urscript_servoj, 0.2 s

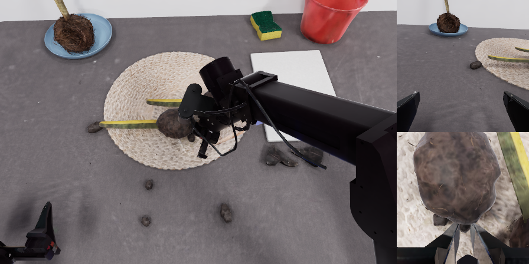R joints 30 129 98 -32 -10 -41, 449 -17 23, 28 38 -88, 93 -33 15, 12. L joints -1 2 0 -11 2 -3, 235 294 113, 97 -5 -24, -4 -100 6, 92. Camera 75 -4 602, 53 -1 -84, -3 -100 0
servoj([0.5151, 2.2459, 1.7065, -0.5568, -0.1689, -0.7180]) # right
rq_move(222) # right
servoj([-0.0104, 0.0305, 0.0000, -0.1999, 0.0435, -0.0470]) # left
rq_move(1) # left

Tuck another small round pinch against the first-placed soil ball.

servoj([0.5135, 2.2456, 1.7041, -0.5536, -0.1772, -0.7202]) # right
rq_move(185) # right
